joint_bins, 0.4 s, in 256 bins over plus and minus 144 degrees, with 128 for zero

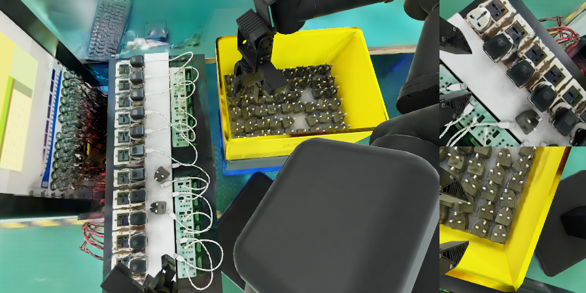R joints -104 -75 120 -112 2 -30 71, 310 -264 147, -18 13 -97, 42 91 5, 54. L joints -75 106 -116 -159 109 19 60, 189 277 114, 32 2 -95, 5 -100 -1, 56. Camera 164 40 817, 17 -20 -97, -76 -65 0

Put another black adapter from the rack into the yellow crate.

128 129 127 117 122 153 122 130 131 132 130 127 126 129 125 133
